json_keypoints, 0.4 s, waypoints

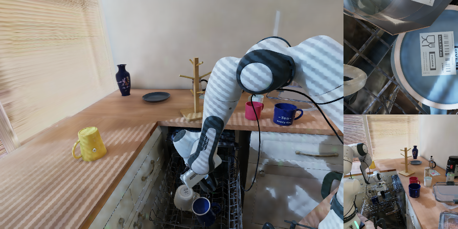R 458 102 -236, -19 -40 -90, -12 -90 42, 14. Camera -60 605 478, 79 -46 -40, -53 -85 -7
{"arm": {"points": [480.5, 150.2, -128.4, 460.3, 117.3, -243.3, 456.2, 87.2, -229.1]}}

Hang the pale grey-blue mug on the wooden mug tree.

{"arm": {"points": [478.1, 152.4, -107.4, 457.0, 113.4, -219.3, 454.6, 95.5, -210.9]}}
